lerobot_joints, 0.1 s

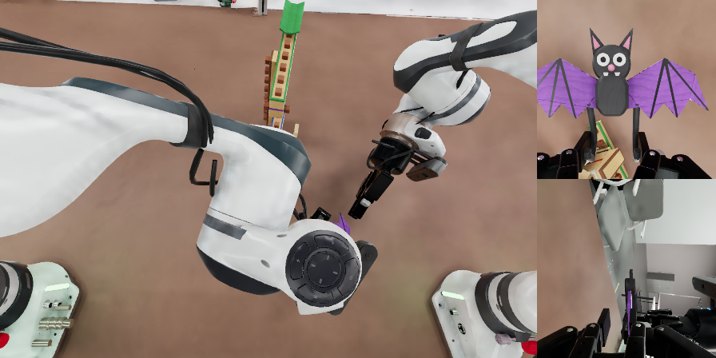R joints 37 13 -14 -140 55 87 107, 174 -205 191, -82 52 -26, -25 8 96, 25. L joints -47 21 -41 -115 37 131 15, 115 -85 177, 24 -8 -97, -79 56 -25, 53. Camera 5 1 790, 37 -2 -93, 2 -100 3
{"right_j1.pos": 36.9, "right_j2.pos": 13.3, "right_j3.pos": -14.3, "right_j4.pos": -139.7, "right_j5.pos": 55.0, "right_j6.pos": 86.6, "right_j7.pos": 107.3, "right_grip.pos": 28, "left_j1.pos": -46.8, "left_j2.pos": 20.6, "left_j3.pos": -40.6, "left_j4.pos": -114.8, "left_j5.pos": 36.8, "left_j6.pos": 131.1, "left_j7.pos": 15.2, "left_grip.pos": 59}

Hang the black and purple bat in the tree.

{"right_j1.pos": 37.1, "right_j2.pos": 12.8, "right_j3.pos": -13.9, "right_j4.pos": -140.9, "right_j5.pos": 57.7, "right_j6.pos": 86.7, "right_j7.pos": 107.4, "right_grip.pos": 29, "left_j1.pos": -47.1, "left_j2.pos": 20.8, "left_j3.pos": -40.4, "left_j4.pos": -114.6, "left_j5.pos": 36.8, "left_j6.pos": 130.9, "left_j7.pos": 15.3, "left_grip.pos": 15}
